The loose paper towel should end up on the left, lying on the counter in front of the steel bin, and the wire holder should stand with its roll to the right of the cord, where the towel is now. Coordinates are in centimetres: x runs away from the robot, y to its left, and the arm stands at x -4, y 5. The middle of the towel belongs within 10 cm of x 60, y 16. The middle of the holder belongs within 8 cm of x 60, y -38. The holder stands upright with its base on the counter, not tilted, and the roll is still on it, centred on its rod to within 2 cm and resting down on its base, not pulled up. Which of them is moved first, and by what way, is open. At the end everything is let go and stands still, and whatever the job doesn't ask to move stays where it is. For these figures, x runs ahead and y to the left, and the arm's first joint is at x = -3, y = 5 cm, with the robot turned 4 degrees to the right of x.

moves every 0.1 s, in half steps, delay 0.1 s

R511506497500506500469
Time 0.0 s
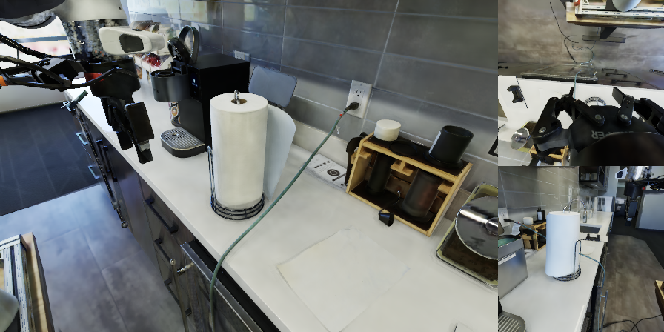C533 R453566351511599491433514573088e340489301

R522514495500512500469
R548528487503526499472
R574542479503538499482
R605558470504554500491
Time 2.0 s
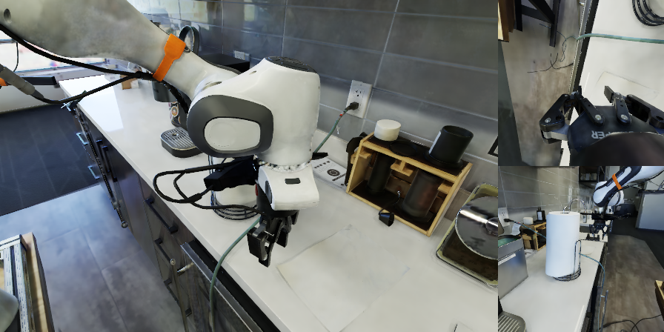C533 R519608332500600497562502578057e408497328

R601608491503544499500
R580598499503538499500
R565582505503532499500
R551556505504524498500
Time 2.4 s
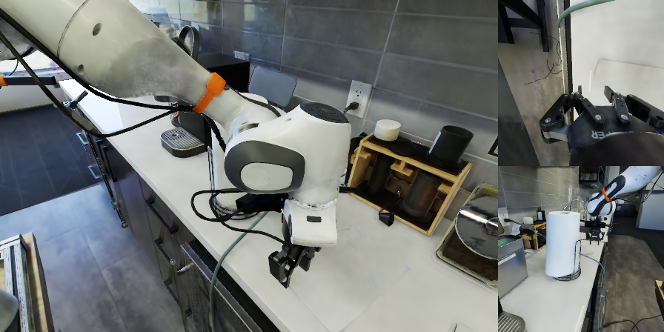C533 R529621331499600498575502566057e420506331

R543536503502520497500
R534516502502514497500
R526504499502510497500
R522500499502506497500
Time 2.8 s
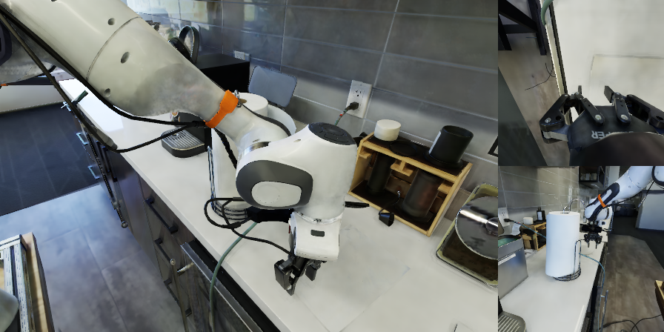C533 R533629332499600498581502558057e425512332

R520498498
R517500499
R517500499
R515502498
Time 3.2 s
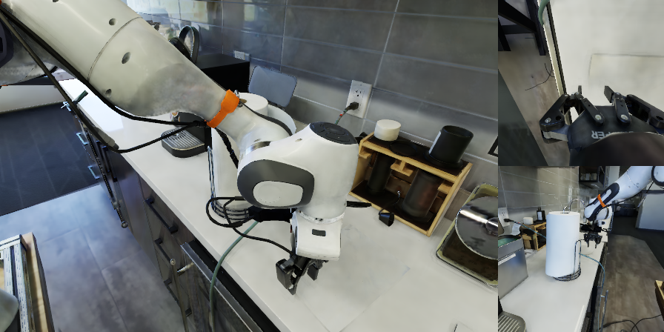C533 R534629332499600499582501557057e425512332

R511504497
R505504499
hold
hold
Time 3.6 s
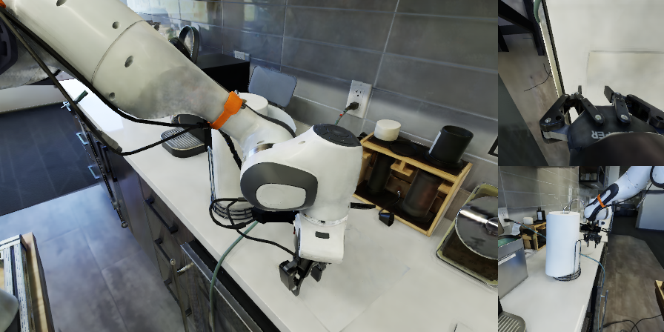C533 R535629331500600499583500556057e426513332

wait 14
R499504502
R501510503
R501516503501498503500
R501522503
R503526502
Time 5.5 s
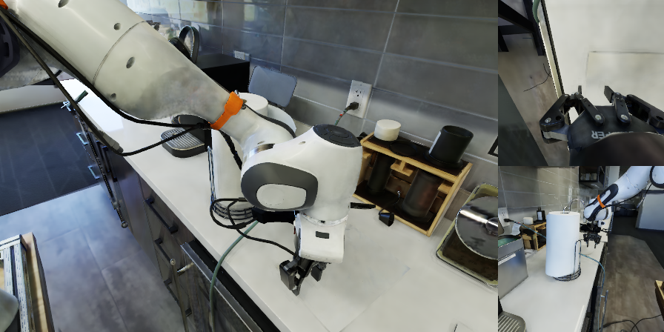C533 R535629332500600499583500556057e426514332

R503528502
R507528500
R508528498
R510528499
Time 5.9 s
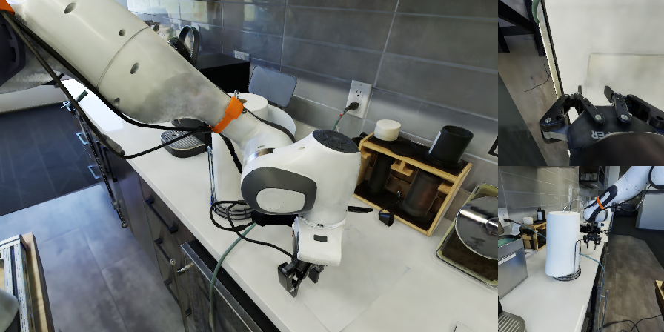C533 R535632332499600499583501556057e427515333

R510530499
R510530499
R511530497
R511530497
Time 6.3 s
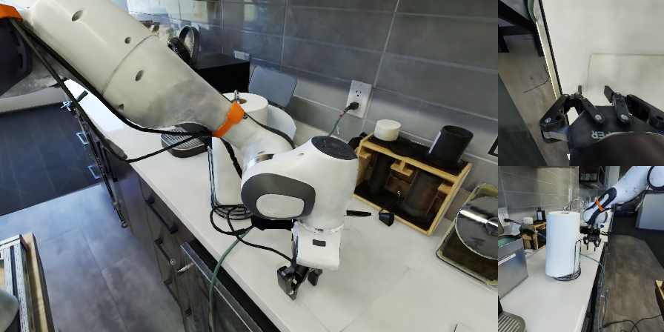C533 R534635333499600499583502556057e428516333

R511530497
R511528497
R511528497
R511532497
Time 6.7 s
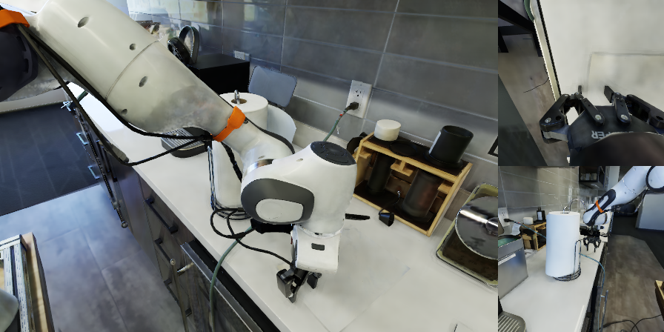C533 R534637333499600499583502556057e429517333

R511538497
R511544497
R511550497
R500500500500500500500
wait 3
R500502500500500500460
R500502500500500500460
R498502499500500500460
R493506496499500502460
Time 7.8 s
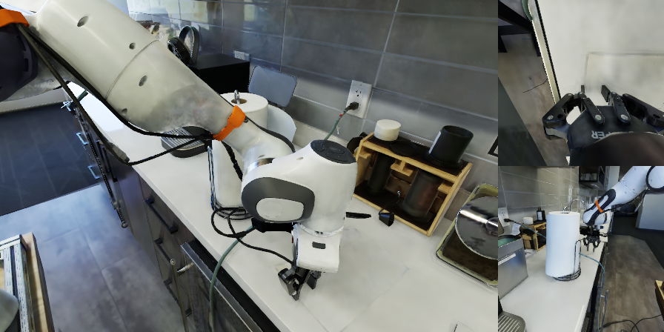C533 R535636333500600499583501556040e429517333

R493508496499500502464
R492510498501500503474
R492510498501500503483
R493510500501500503491
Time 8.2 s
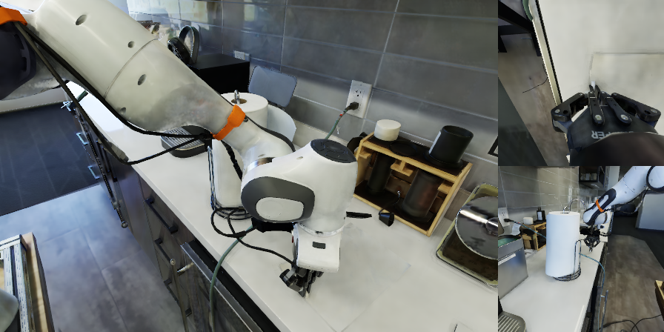C533 R535636333500600499583501556009e428516333

R493510500499500502491
R496508500499500502491
R496508500
R496508500
R496508500
R496508500
R496482500
R496458500
R496422500
R496386500
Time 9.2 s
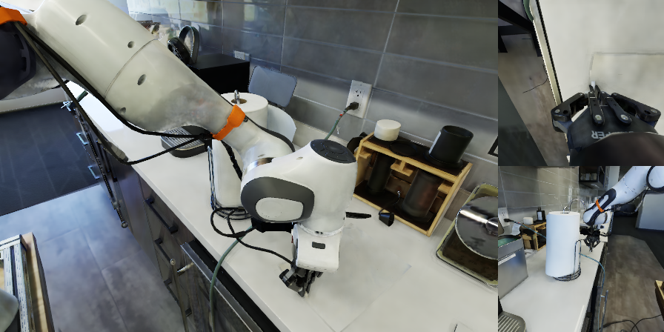C533 R535636333499600500583501556009e428516333

R498392499
R500412496
R500442493
R501466491
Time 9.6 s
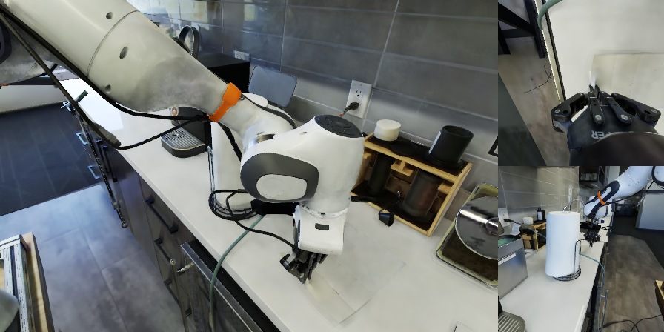C533 R534626334499600501583500556009e425512332

R501476491
R502478492
R502480497
R503484499
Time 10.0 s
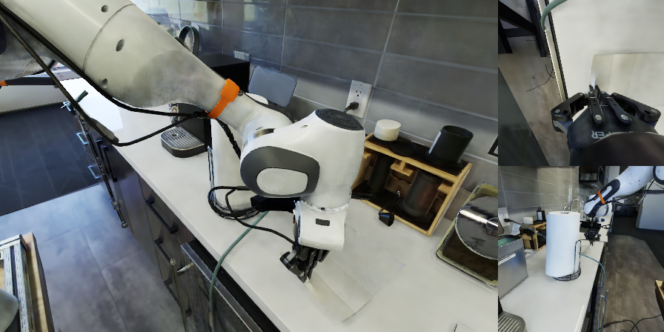C533 R534623333499600499583502556009e424511332

R503490499
hold
hold
R502504501
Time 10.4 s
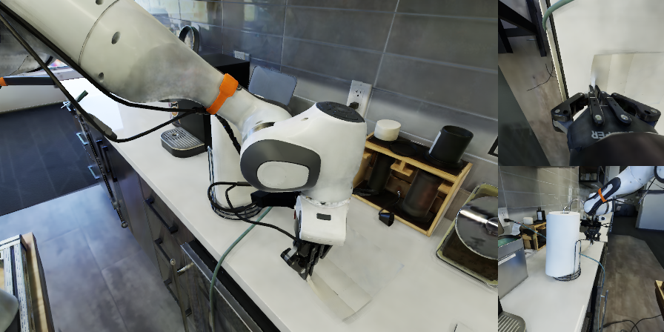C533 R534621333499600499583501556009e423510332

R502504501
R502504501
R502504501
R502504501
R502504501
R502504501
R502504501
R502504501
R502504501
R503504499
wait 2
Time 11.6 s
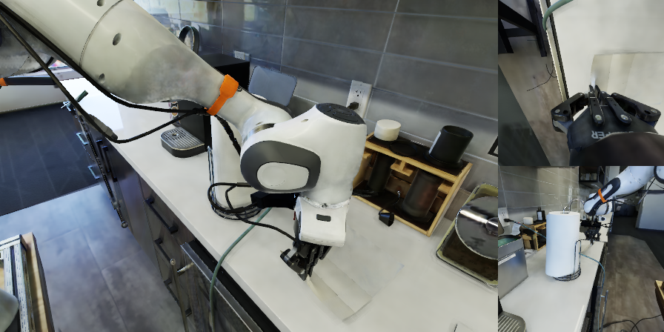C533 R534622332499600499583502556009e424510332

hold
R504498500
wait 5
R498480499
R496458500503498499491
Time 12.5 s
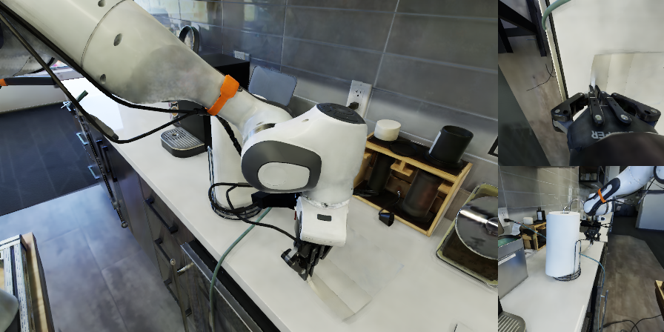C533 R535622333499600499583502556009e424510332

R492422498504496498491
R483388497505496496491
R472350492505494496491
R460326489508492495491
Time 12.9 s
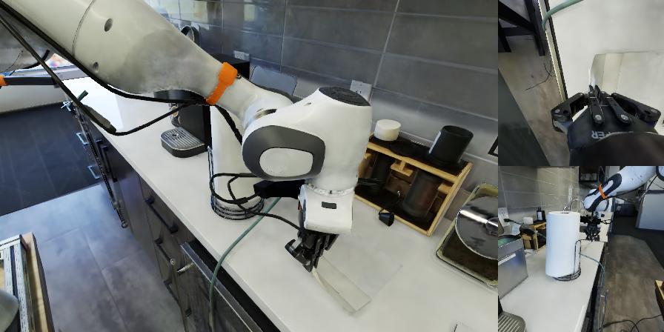C533 R536613333501600500583499556009e421508331

R446316488508490495491
R436316487509488494491
R424324487509488494491
R414334487509488494491
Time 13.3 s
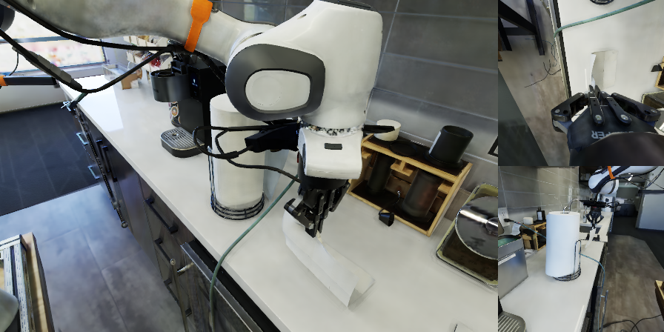C533 R533587332505600503581494559009e411499328

R399346497509488494491
R385354508510486492491
R367378534507488492491
R351400559506488494491
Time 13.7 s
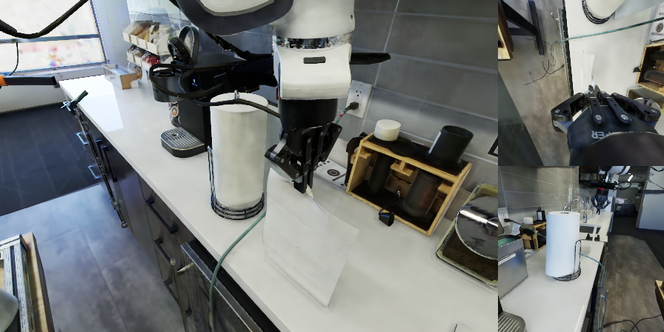C533 R524562331510599507578488561009e397491323

R338434589505490496491
R334462607505492496491
R335486617504496498491
R339500618505498496491
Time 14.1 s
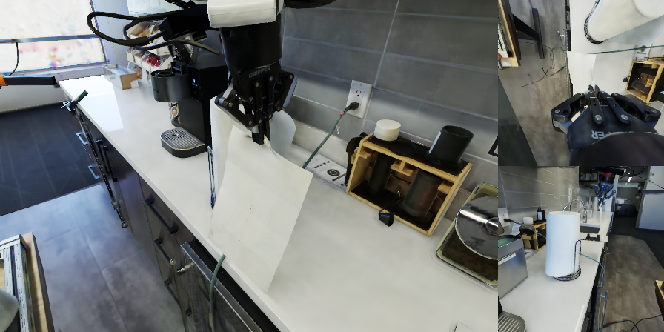C533 R506549344512599510575484565009e379485319

R347510617505498496491
R354514617505500491491
R360518619505500491491
R363520618505500491491
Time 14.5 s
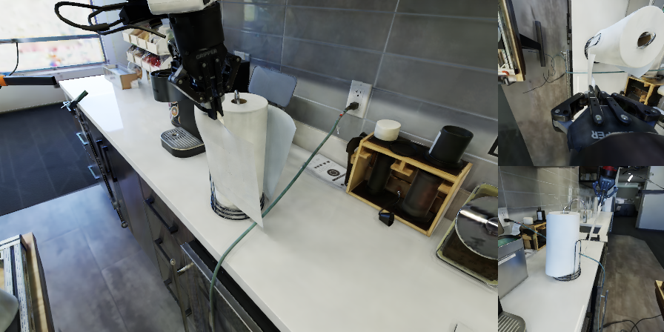C533 R486548364512598512574483565009e364484316

R366522617505500491491
R370522618505502491491
R370520618508502491491
R371520620508502491491
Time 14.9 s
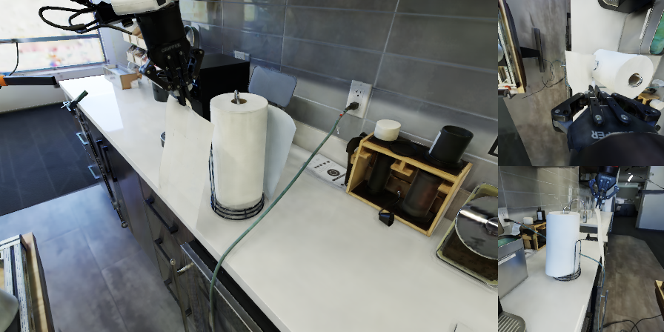C533 R468549383515598513573480565009e354484314

R374520622509502494491
R379520623509502494491
R400522634509502494491
R421524642510502492491
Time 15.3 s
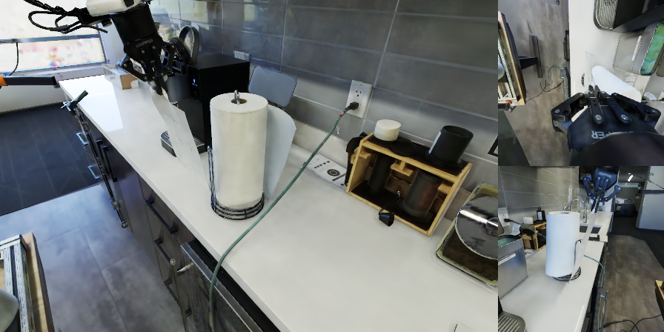C533 R451550403518597514572477565009e349485314

R467526651512502491491
R508528660515502490491
R563526655515502490491
R602526648513500489491
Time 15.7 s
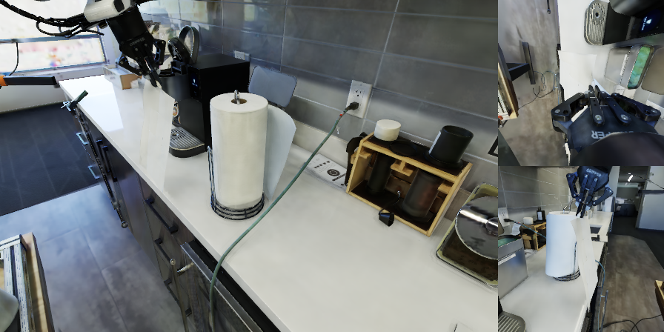C533 R444551425524595520571469563009e352485319

R628524639513500489491
R641524635513500489491
R643522634513502489491
R639518636513500489491
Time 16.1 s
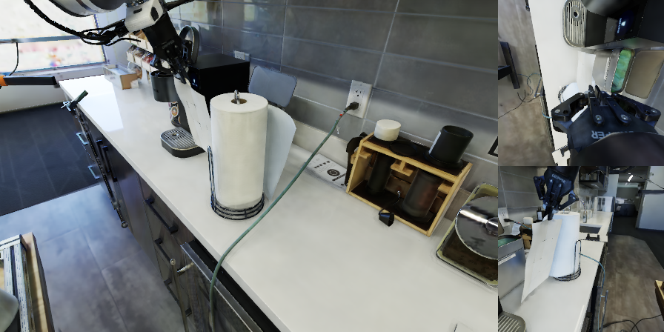C533 R460554443531592525569460561009e369485330

R626516631513500489491
R616512625512500491491
R593510606511498493491
R572506593510498495491
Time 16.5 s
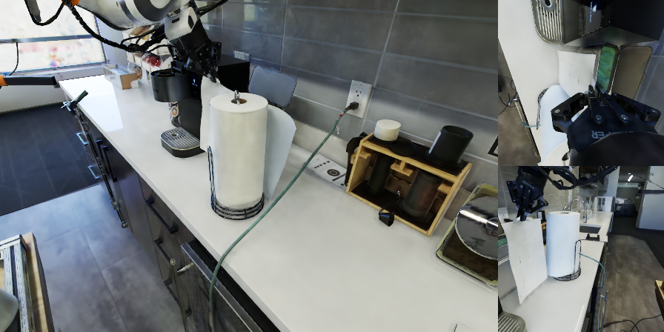C533 R479557458536589529567454559009e387490341

R541502567508498495491
R518498548505498496491
R502496532
R494494522
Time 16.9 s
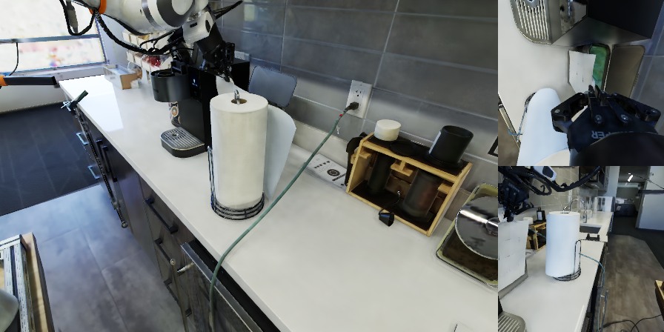C533 R487558466537588531566452557009e395495347

R492494516
R492496514
R494500510
R497502505
